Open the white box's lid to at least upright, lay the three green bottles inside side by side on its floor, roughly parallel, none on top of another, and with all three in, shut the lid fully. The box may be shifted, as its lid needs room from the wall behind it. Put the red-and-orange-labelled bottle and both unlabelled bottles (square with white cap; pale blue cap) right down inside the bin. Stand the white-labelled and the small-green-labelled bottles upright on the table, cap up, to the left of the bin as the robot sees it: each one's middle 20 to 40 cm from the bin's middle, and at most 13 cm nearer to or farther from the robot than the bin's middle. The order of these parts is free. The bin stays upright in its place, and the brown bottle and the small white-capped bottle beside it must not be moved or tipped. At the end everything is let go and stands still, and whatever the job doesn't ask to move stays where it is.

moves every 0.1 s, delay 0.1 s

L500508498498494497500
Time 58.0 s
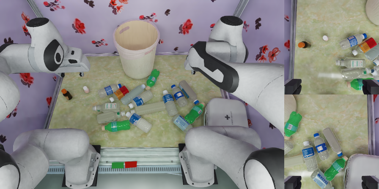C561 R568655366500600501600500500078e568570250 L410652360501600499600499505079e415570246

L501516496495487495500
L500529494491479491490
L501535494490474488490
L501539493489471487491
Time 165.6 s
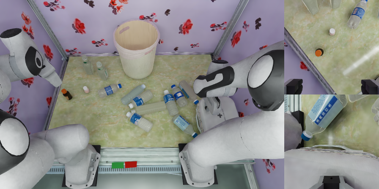C561 R585708340502591458496542591000e578564292 L380663360500600498579499439076e418566256

R499503501
hold
hold
R498500499
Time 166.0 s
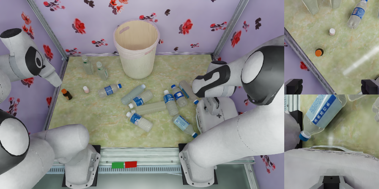C561 R585708340502591458496542591000e577564294 L380663360500600498579499439076e418566256

R498500499
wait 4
R500487504
R500474508
R489471516502504500500
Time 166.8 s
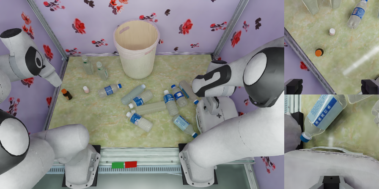C561 R584704342501591458496542591000e579564291 L380663360500600498579499439076e418566256

R479480520504508501500
R459497527506512501500
R449504533509516502500
R443508536510518502500
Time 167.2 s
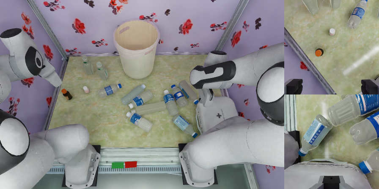C561 R569699353492594468511533594000e579564288 L380663360500600498579499439076e418566256

R443508536511518502500
R442507538511518502500
R442507537511518502500
R442508537510518503500
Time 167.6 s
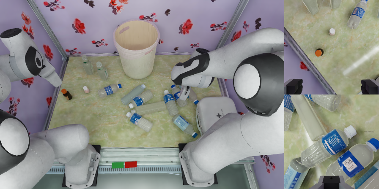C561 R545701368482598487535519592000e567565298 L380663360500600498579499439076e418566256

R442507538511518503500
R443508539511518503500
R443508538511518502500
R445507536511517502500
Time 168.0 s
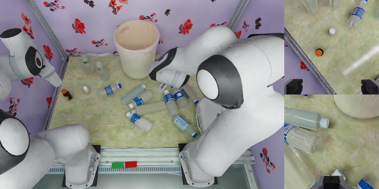C561 R521704383477597508558507581000e550569307 L380663360500600498579499439076e418566256

R447506535510516502500
R463505526507512502500
R476504519505508501500
R492502508502504500500
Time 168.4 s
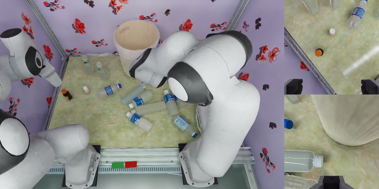C561 R505706394478595523572500570000e537575312 L380663360500600498579499439076e418566256

R497500503
hold
hold
hold
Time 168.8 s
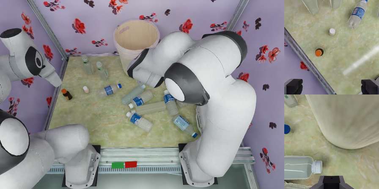C561 R504705395478595523572500569000e535576313 L380663360500600498579499439076e418566256

hold
R497512503
R495523506
R492535509
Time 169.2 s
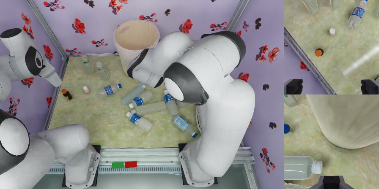C561 R503710395478595523572500569000e533579316 L380663360500600498579499439076e418566256

R492537510501499500500
R493531505
R496526502
R491514494
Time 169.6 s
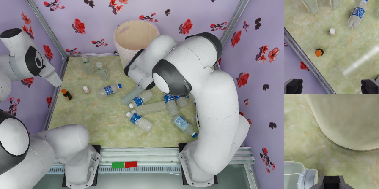C561 R501723397478595523572500570000e528587324 L380663360500600498579499439076e418566256

R486506488
R483500485
R486499485
R494499493
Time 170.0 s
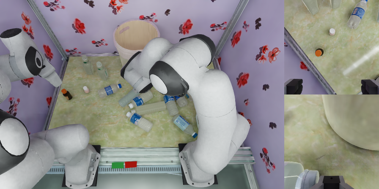C561 R494725392478595523572499570000e526589325 L380663360500600498579499439076e418566256

R499499498
hold
hold
hold
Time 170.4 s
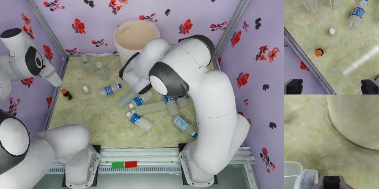C561 R494724391478595523572499570000e526587324 L380663360500600498579499439076e418566256

hold
R505490499 L511507499
R510480499 L523513498501501499500
R513465494499501502506 L542523497502502497500
R512459489498502502506 L551527496503502496500
R520457499496505505517 L556531496501502497500
